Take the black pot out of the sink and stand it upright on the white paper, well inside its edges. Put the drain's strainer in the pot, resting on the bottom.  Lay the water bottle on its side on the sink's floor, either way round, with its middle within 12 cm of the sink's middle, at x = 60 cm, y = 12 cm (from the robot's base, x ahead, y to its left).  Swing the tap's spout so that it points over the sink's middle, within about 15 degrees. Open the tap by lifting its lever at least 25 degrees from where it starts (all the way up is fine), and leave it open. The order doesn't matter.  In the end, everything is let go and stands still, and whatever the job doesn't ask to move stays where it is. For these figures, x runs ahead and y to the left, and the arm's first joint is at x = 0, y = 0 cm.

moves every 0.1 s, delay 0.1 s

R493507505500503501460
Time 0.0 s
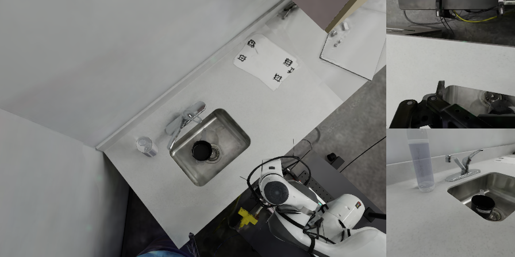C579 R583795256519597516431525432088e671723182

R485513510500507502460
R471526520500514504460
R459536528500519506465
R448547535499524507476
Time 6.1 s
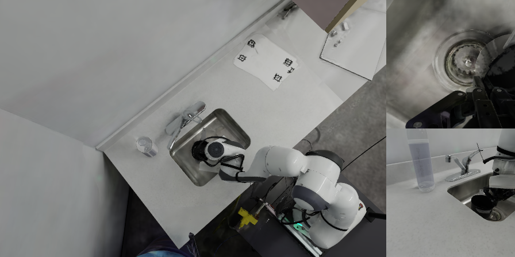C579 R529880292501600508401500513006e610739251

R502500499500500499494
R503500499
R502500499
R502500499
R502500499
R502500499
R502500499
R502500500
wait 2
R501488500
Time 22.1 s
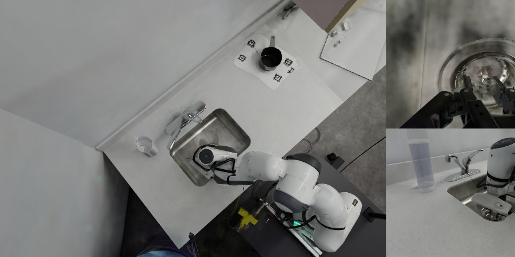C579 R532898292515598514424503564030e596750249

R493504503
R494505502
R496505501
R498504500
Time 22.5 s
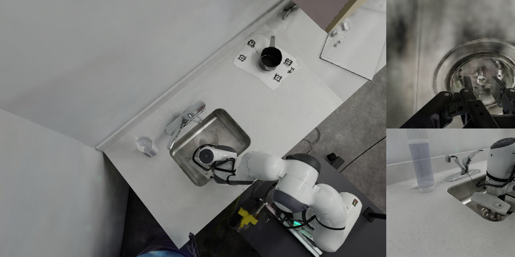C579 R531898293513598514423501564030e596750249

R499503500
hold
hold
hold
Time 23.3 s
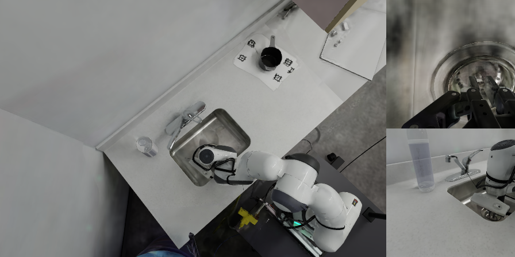C579 R531899293512598515423500564014e596751250

R501499500500500500490
R501499500500500500490
R501499500500500500490
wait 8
R500488499
R500476500
R501453500
R504434500
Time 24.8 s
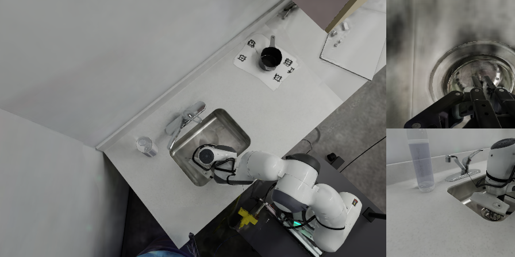C579 R530897293512598515423499564010e597748248

R506413502
R509401503
R514397501497499499490
R518399498496499499490
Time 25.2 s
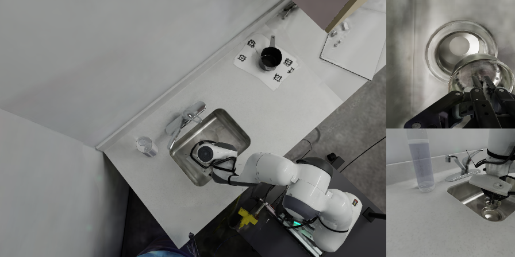C579 R528872298512598518424497565010e605738243

R523405501495498499490
R526411505495497499490
R535428522495494499490
R542442537495492499490
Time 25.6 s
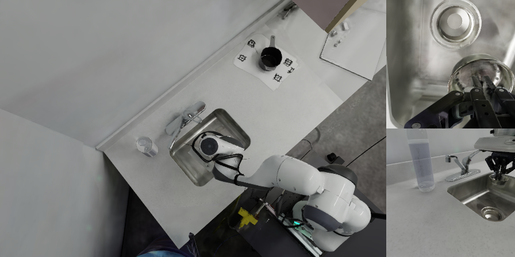C579 R533844303512598518423497564010e617727237

R549464552495490499490
R552479561495489499490
R552489565495489499490
R548493567495488499490
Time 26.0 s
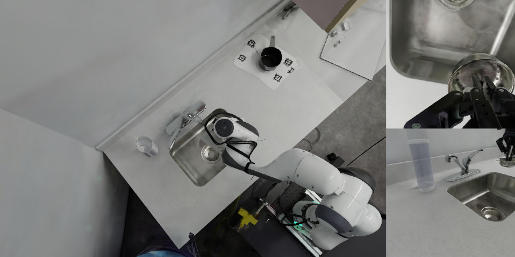C579 R549834321512597519418499558010e625724237

R543492568496487501490
R539493570496487501490
R537494573496487502490
R536496575496487502490
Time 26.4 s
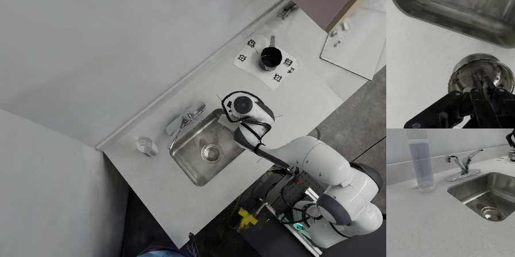C579 R565830342512597519413501549010e628725242

R535497577496487502490
R535497579496487502490
R535497580497487502490
R535497580496487502490
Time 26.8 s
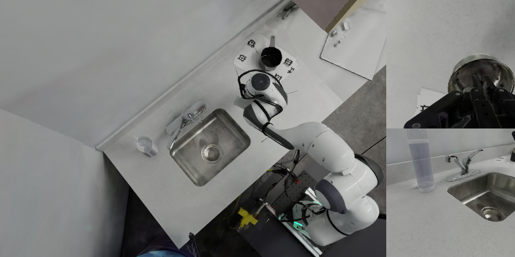C579 R580827364509597520408501539010e630729251

R536497580496487502490
R536497580496487502490
R536500581496488502490
R536503582496490502490
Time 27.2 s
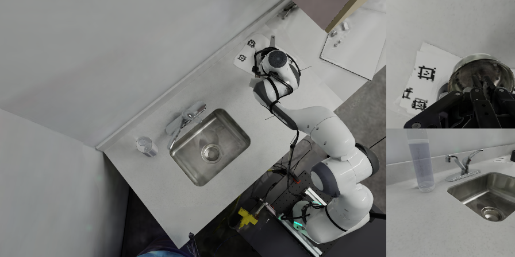C579 R595825387508597521405501530010e631737263

R533508578496492502490
R529511574496494502490
R520513561497495503490
R512512551498496503490
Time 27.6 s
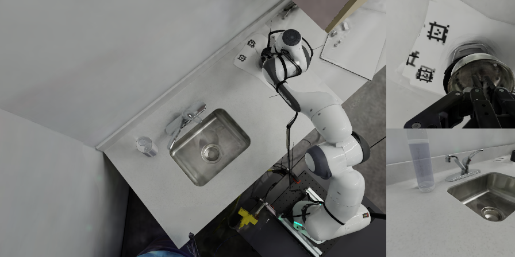C579 R608826406509598519404503526010e633751276

R502508534498496504490
R495505520498496504490
R492503511498497504490
R492501505498497504490
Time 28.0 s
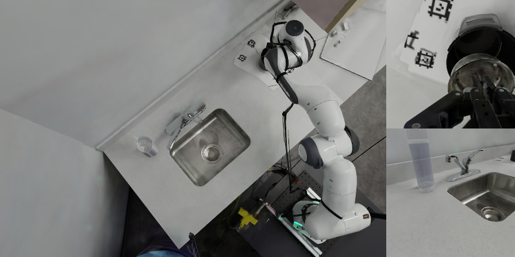C579 R610828413509598520403503526010e633763283

R493500502498497504490
R494501501498497504490
R496500502498497503490
R498499503499498502490
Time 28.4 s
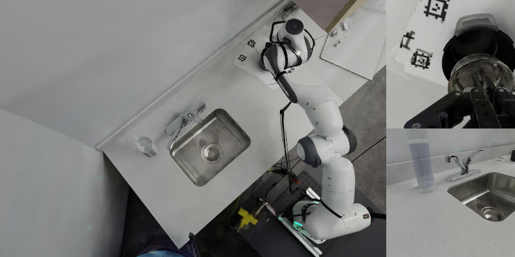C579 R609828414507598518403502524010e633766284

R499498503
R500498502
R500498501
hold
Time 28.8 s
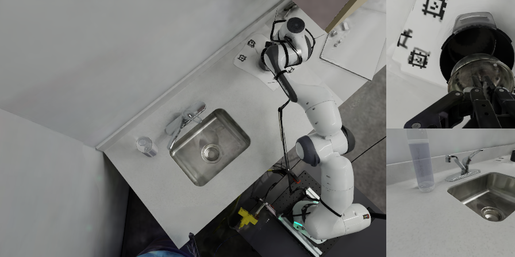C579 R609828415505598518403501523010e633769286

hold
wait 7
R500511499
R499522499
R499539499
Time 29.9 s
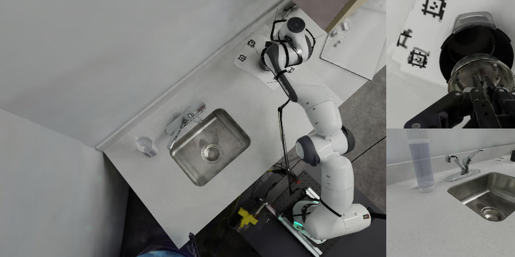C579 R609829414505598517403501523010e633769286

R498551501
R498552501
R498547501
R498536501
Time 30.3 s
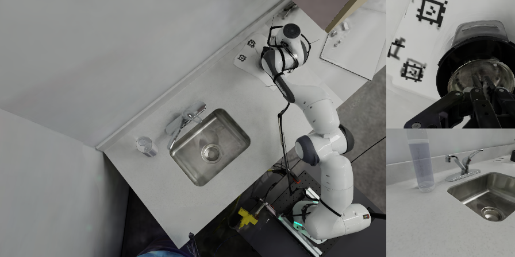C579 R608844414505599516402501522010e633771286

R499526501
R499514501503502500490
R499506501503502500490
hold
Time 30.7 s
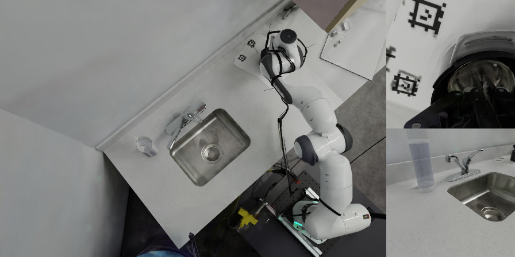C579 R608851414504599516402501522010e633772287

hold
hold
R500498499
R501498498
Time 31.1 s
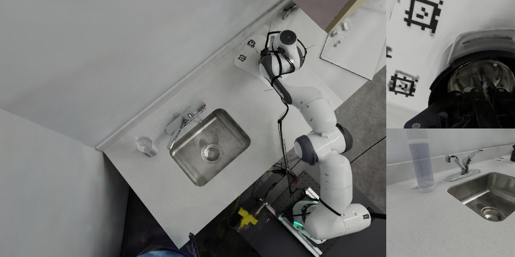C579 R608851415504598518403499523010e633772287

R501497497
R501498498
R502498499
R502500500
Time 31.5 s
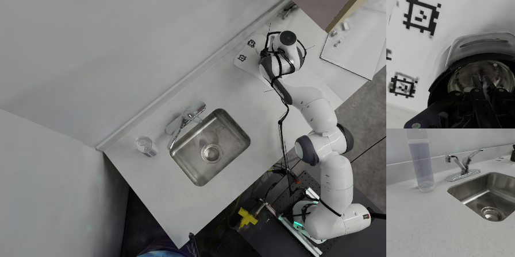C579 R607851414504598518403499524010e633770286

R502501501
R502501501
R501501502
hold
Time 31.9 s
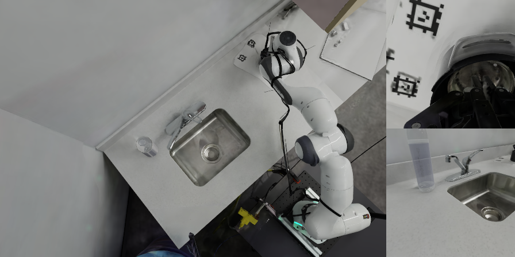C579 R608850414505598518403500524010e633770286

R499500501500500500514
R499500501500500500509
R499501501500500500509
hold
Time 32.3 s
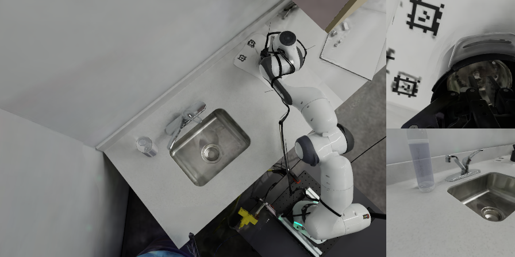C579 R608850414505598518403501523019e633770286

hold
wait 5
R500488502
R500475502
R500456501
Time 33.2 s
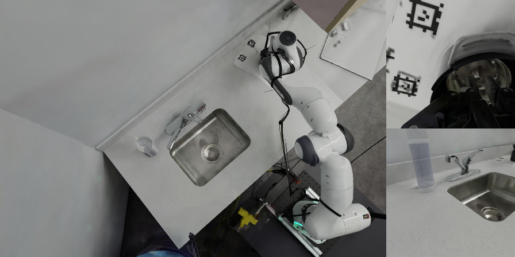C579 R608849414505598519403500524019e633770286

R500440499
R501440497
R500446495
R500467495
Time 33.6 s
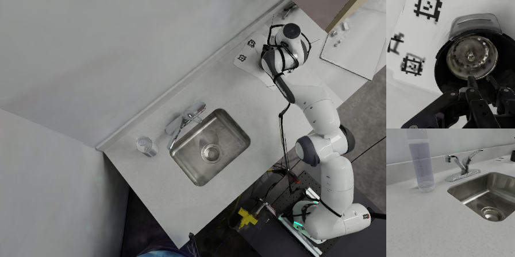C579 R608832415505598520403500525019e633768285

R500485496
R500497496
R500501496
R500501497
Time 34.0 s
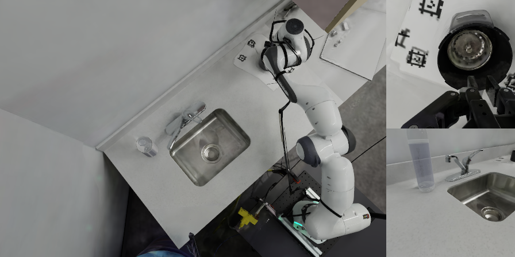C579 R608828415505598520403500525019e633767285

R500501497
R500501498
hold
hold
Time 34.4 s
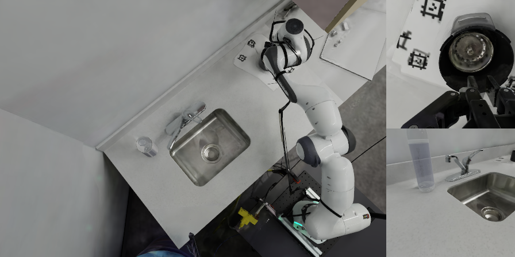C579 R608829414506598518403501525019e633767285

hold
hold
hold
hold
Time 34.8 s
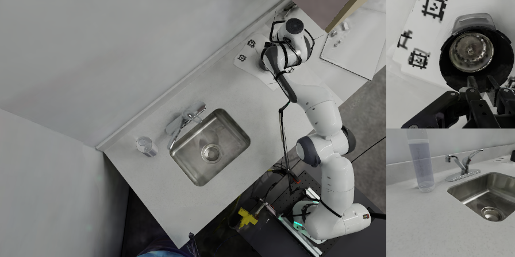C579 R608828414506598518403501524019e633767285

hold
hold
hold
hold
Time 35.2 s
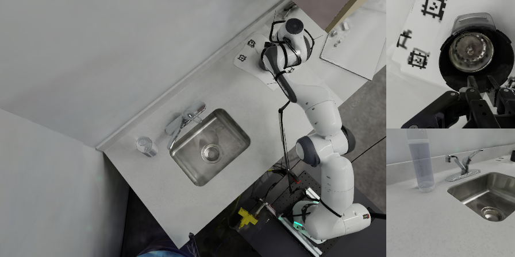C579 R608829414506598518403501523019e633768285

hold
R493497490501499501540
R486495480502498501540
R475491462505496501540
R477491459504497500540
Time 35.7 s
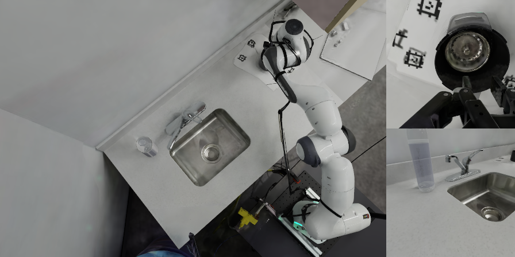C579 R605829415503598521402499522041e632763283

R472487440505497499540
R468484424506497499538
R463482410508497498528
R460482397509496498518
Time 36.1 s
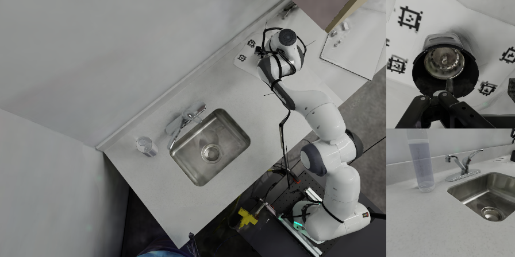C579 R594825406501596527402496517074e630750274

R461485389509495498509
R463489386509495498500
R466490388510495498500
R466488392511495499500
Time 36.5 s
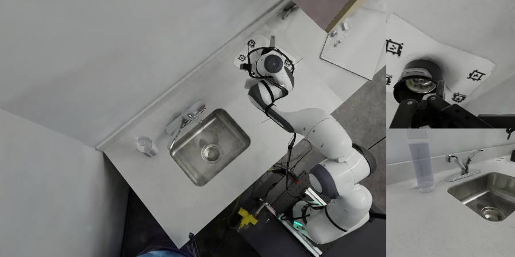C579 R575818381500593537401496510088e630731254

R465486395512495500500
R464485397512494501500
R463485399512494501500
R463485401512494502500
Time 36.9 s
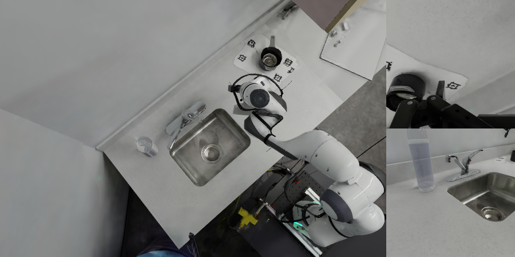C579 R561814359499589546400496504088e632723240

R462486403512494502500
R462486405512493502500
R461487406512493502500
R460489410512493501500
